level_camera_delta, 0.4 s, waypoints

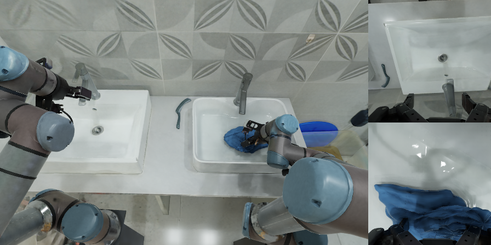R 332 912 506, -15 94 30, -89 0 -46, 88. L -386 561 490, 0 88 47, -100 -3 5, 87. Camera 970, 0 83 56, 100 0 0

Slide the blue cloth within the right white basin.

R500500499500500500450
